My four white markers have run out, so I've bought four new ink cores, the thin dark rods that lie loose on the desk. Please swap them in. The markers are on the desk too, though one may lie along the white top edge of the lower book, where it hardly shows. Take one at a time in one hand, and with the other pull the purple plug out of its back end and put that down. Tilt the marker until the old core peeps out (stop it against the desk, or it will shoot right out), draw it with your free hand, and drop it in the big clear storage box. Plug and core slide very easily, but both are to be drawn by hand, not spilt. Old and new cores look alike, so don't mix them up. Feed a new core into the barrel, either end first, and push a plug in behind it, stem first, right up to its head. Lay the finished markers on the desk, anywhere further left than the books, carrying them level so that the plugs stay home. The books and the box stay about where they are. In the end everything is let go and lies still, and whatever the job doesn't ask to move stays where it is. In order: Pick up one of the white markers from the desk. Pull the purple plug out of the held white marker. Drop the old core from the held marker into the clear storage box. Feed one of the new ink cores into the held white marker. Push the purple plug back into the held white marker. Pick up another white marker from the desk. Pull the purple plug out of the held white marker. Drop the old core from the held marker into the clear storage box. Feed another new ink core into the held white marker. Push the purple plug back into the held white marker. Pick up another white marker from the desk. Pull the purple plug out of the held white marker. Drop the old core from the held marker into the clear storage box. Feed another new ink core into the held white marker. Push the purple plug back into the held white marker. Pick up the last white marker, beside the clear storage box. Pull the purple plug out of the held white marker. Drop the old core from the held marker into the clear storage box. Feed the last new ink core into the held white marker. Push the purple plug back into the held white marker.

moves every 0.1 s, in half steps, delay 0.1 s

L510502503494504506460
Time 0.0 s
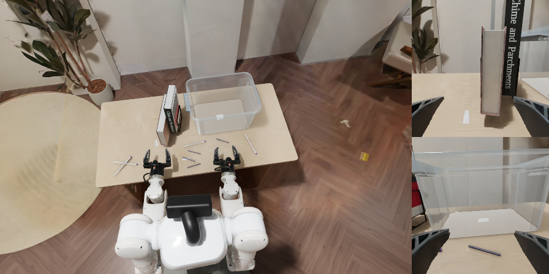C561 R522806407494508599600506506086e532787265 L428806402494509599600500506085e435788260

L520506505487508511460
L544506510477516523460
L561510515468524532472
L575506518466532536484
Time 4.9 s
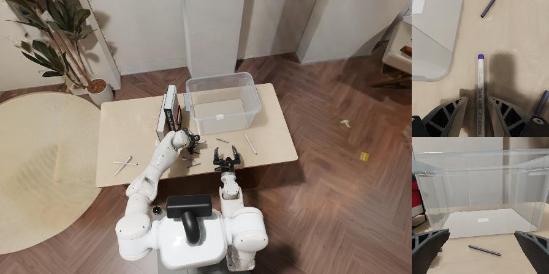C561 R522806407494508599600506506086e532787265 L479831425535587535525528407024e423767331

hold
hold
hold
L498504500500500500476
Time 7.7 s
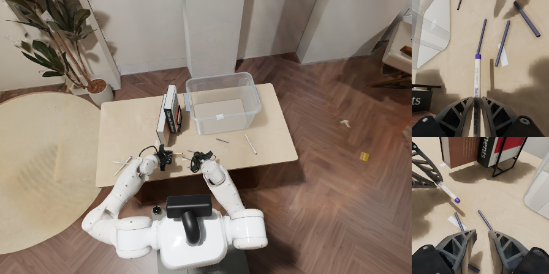C561 R474816395458572555566482573021e543787296 L440820401547567557497566425008e380762293

R377506483469440482500 L382490462524520499492
R389508484471444486500 L419492470516514499492
R396506488475446489500 L449496477510508499492
R428508494484460491500 L487494489506506498492
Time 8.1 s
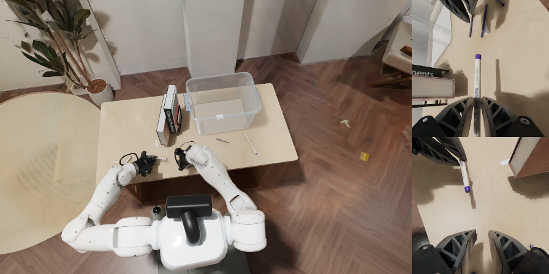C561 R450818390450585517528497596021e535780319 L423819394554559560490576435008e372753283

R454504498490476493500 L500498496
R480502497494490498500 L508494500
R492498502e486498501 L506494502
Re490504495 L502494502
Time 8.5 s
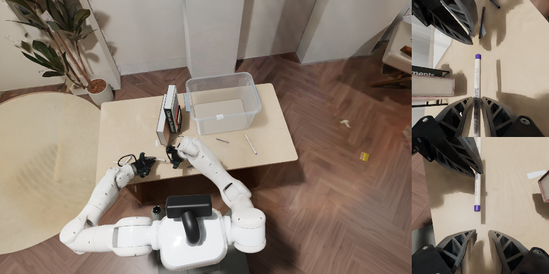C561 R445819391451587509517499598021e530774328 L422819393554559560489576435008e371752282

R498500496 L502494502
L504494502e504506496
L504494504
L504496502
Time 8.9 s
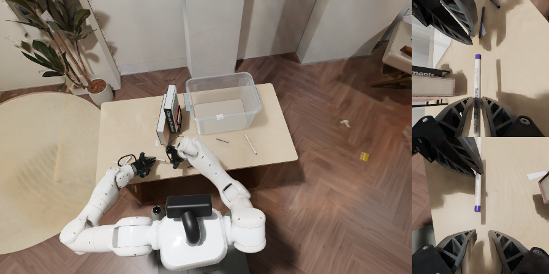C561 R445818390450586509517500598021e530775328 L423819394554559560489576436008e371752282

hold
hold
Re519486519
Re540470536
R506502506e544460544
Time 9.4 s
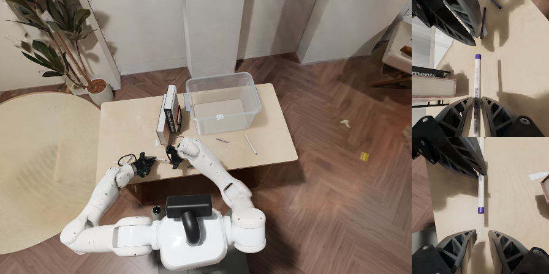C561 R444818389449586508518502598021e532773330 L423819394554559560489576436008e372752282

R506502506e542454546
R516508509504500492500e543444548
R525516515505502488500e545436550
R527516519507504488500e541428550
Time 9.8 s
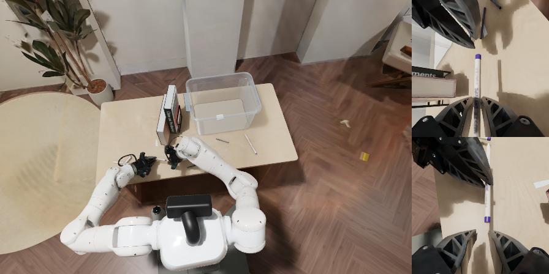C561 R442817388447585505515503599021e538766337 L423819394554559560489576436008e372752282

R525516519506506492500e541420552
R519512511502504496500e541402560
R514508509e538382568
R518510509500506496500e536362574
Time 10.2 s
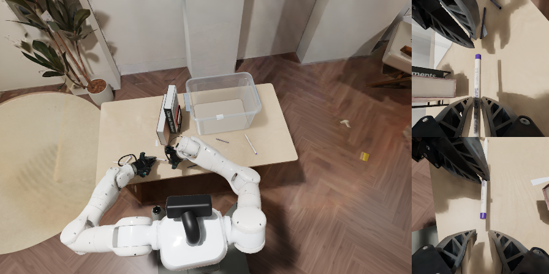C561 R442817389449586507514500599021e540762340 L423819394554559560489576436008e372752282

R523512511500508496500e532344578
R527514515498510494500e526324581
R533516518498512494500e524334575
R541518522498514492500e522344567
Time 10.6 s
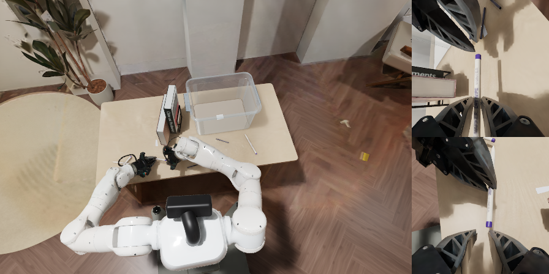C561 R439816387447585506510499600021e541756344 L423819394554559560489576436008e372752282

R547520527498518492500e523356561
R552522531496520492500e521366555
R556524535497522490500e521378549
R558524537497522490500e520388543
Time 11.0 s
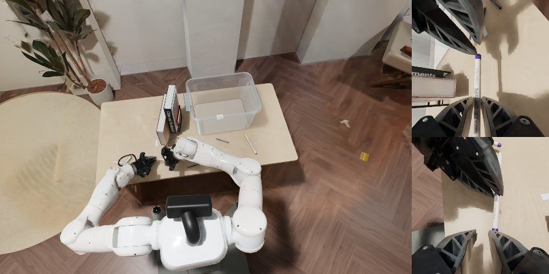C561 R437816385446584504507499600021e542750347 L423819394554559560489576436008e372752282

R560524539497524490500e520400537
R560524541499524490500e518412531
R550518535500518492500
R544514530500516492500
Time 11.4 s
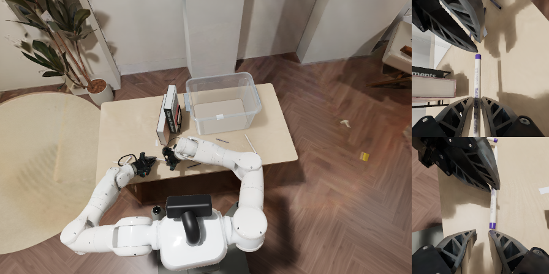C561 R441817388448585507512499599021e543743350 L423819394554559560489576436008e372752282

R531512520498512494500e507466510
R523510515498510496500e503466510
R525508517498510496500
R527510517498512496500
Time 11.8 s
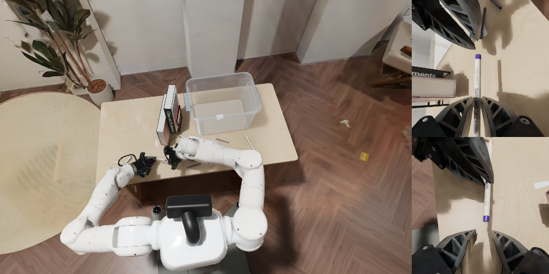C561 R442818388449586507512499599021e543740351 L423819394554559560489576436008e372752282

R525508517498512496500
R518506509496508498500
R508502502496506500500
R506502502
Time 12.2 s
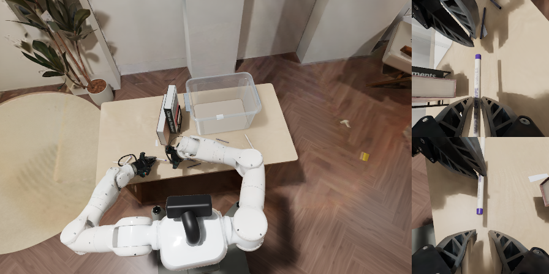C561 R444819390451587509516499599021e544739352 L423819394554559560489576436008e372752282

hold
hold
hold
hold
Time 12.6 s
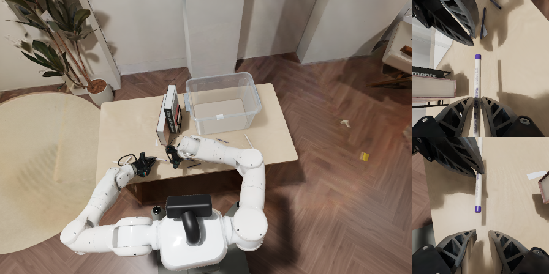C561 R445819390451587509517500599021e544738352 L423819394554559560489576436008e372752282

R494500500
R488498499
R476498499500502498500
R468498498
